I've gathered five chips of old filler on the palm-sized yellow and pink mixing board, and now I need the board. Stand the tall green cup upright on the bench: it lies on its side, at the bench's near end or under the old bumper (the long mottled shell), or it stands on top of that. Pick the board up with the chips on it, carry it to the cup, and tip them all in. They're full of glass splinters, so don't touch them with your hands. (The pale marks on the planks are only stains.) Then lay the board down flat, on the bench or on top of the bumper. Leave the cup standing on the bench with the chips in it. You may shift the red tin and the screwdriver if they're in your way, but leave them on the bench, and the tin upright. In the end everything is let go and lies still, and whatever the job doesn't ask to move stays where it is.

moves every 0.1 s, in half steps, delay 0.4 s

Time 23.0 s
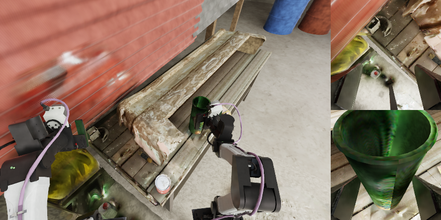C549 R543663382465513593594503535086 L410629329493555583600500509087

hold
hold
R501504498
R500508500496500501490
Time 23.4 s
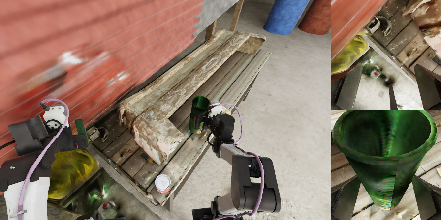C549 R542662382464512593593502536086 L410629329493555583600500509087

R500516500494500500490
R500524500491500502490
R500530500489500501490
R500536500487500503490
R500538500489500501490
R501536498489500501490
R499530498491500502490
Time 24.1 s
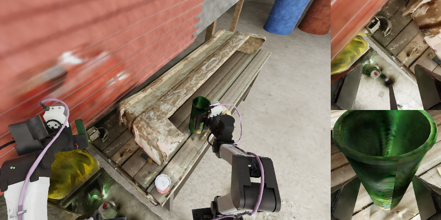C549 R542663381464512593593502536086 L410629329493555583600500509087

R500518500
R500510500
R500510500
R500510500498500501508
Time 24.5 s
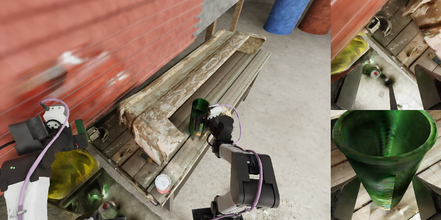C549 R543667381464516592593504535086 L410629329493555583600500509087

R499508502
R500508500
R498508499
R498508499
R498508499496500501514
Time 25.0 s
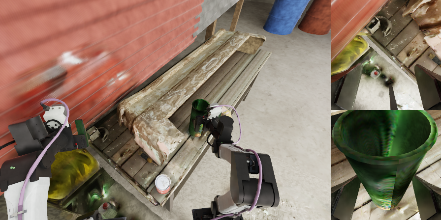C549 R543667381464516592593504535086 L410629329493555583600500509087

R499506498
R499506498
R499506498
R499506498
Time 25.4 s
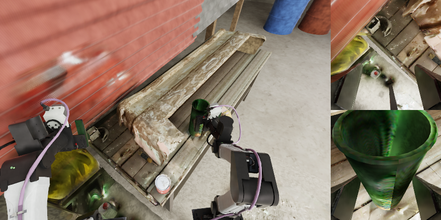C549 R543667382464516592593504535086 L410629329493555583600500509087

R499506498
R499506498
R499506498
R501506498
R501506498
R500504500
R500502500
hold
R499494502
R499494502
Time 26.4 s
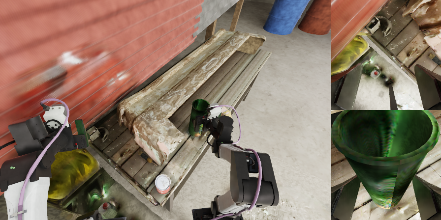C549 R543668381464517592593504535086 L410629329493555583600500509087

R499494502
R499494502
R499494502
R504494495
R506494485
R514494462
R523496438
R526500428503486503500
R522506434504470507500
R536524446500460516500
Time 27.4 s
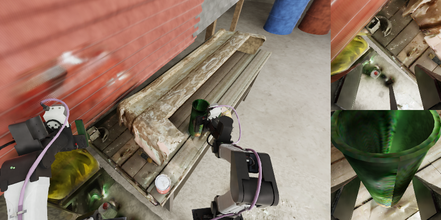C549 R543669381465518592593505535086 L410629329493555583600500509087

R543538448497454524500
R564558470490466535492
R579562493484480541492
R591548525485500546484
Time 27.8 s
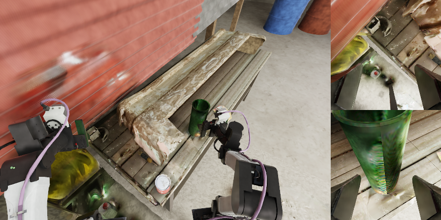C549 R550668372461516591592508538086 L410629329493555583600500509087

R600540544485516548484
R603544557484530552484
R609550563482538557484
R615554571485546560484
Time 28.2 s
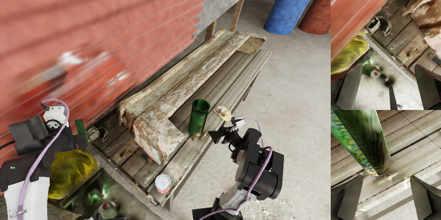C549 R565680369452516586586529542076 L410629329493555583600500509087

R622556575487550563490
R613552579496544561500
R602548582502538561500
R569528567510522546500
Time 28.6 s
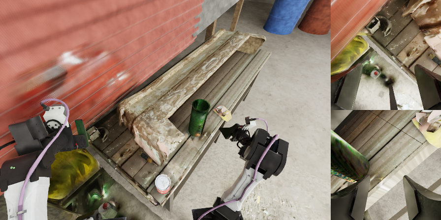C549 R582690379460514591579555526052 L410629329493555583600500509087

R539510548513510535500
R518496524513506520500
R509490511510504509500
R506498502507504504500
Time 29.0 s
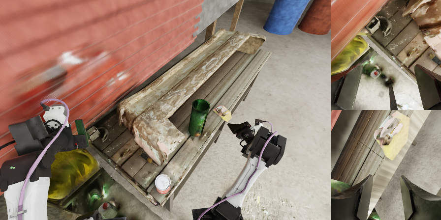C549 R598700392475510596563577509046 L410629329493555583600500509087

R504504499503504503500
R504506499
R504510499
R504510499
